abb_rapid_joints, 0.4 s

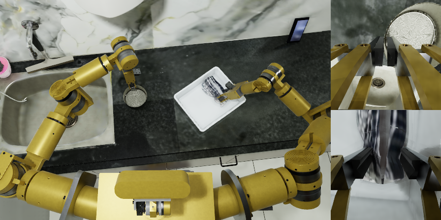R joints -54 37 56 -105 60 85 8, 478 -323 20, 26 23 -94, 64 -77 -1, 45. L joints 5 95 -17 -45 -74 100 9, 484 134 122, -1 0 -100, -95 -30 1, 5. Camera -34 -29 1328, 31 0 -95, -1 -100 -1
T_ROB_R: MoveAbsJ [-54.1,36.6,56.1,-104.6,59.9,84.9,8.2], vmax, fine, tool0;
T_ROB_R: g_MoveTo 45.2;
T_ROB_L: MoveAbsJ [4.8,95.2,-17.3,-44.6,-73.7,100.4,9.2], vmax, fine, tool0;
T_ROB_L: g_MoveTo 5.2;

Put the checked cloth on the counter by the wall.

T_ROB_R: MoveAbsJ [-53.6,36.5,56.4,-104.9,60.3,85.6,8.4], vmax, fine, tool0;
T_ROB_R: g_MoveTo 31.8;
T_ROB_L: g_MoveTo 0.0;
